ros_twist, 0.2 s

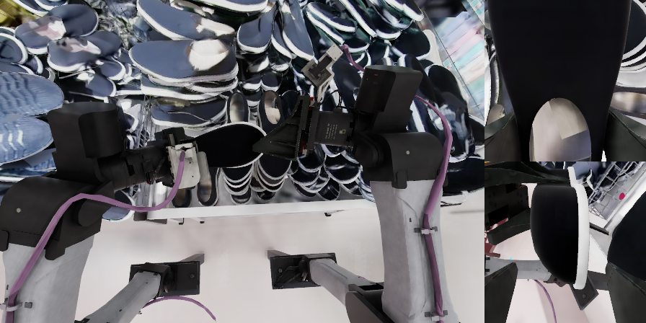R 282 -65 413, 28 93 -22, 55 -34 -76, 75. L 287 84 360, 41 -74 -54, -86 -12 -50, 56. Camera 109 -5 764, 35 -4 -94, -5 -100 3

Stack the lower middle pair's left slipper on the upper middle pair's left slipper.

right_twist: {linear: {x: 0.009, y: 0.071, z: -0.027}, angular: {x: -0.02, y: 0.01, z: 0.01}}
right_gripper: {position: 0.076}
left_twist: {linear: {x: 0.000, y: 0.000, z: 0.000}, angular: {x: 0.00, y: -0.02, z: 0.00}}
left_gripper: {position: 0.042}
